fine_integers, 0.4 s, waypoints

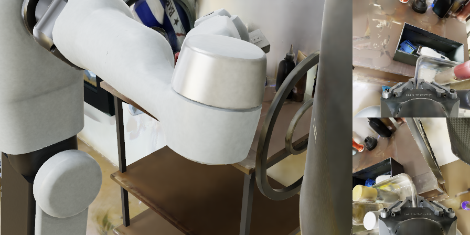R 339 -216 487, 44 32 -84, -15 -89 -43, 11. L 321 31 484, 48 -15 -87, 20 -94 28, 6. Camera -340 -889 1056, 53 67 -52, 78 -62 0
33855,-21575,48727,-26598,3478,-5792,1086,32079,3142,48372,28069,3855,6856,565

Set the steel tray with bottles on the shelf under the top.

29335,-18816,33466,-26704,3539,-5577,0,27560,6091,33306,28213,3730,6611,0
